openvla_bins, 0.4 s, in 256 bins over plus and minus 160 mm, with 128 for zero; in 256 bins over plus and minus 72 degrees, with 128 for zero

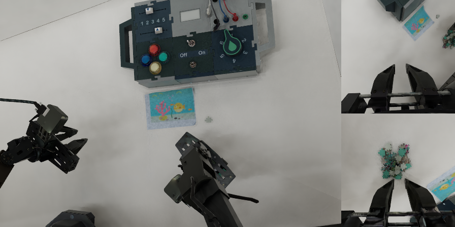R 106 115 829, 27 10 96, -71 -65 27, 27. L -235 62 824, 49 -17 85, 73 61 -30, 30. Camera 859, -29 -7 -95

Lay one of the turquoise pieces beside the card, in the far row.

128 128 128 128 128 128 97 128 128 128 128 128 128 112
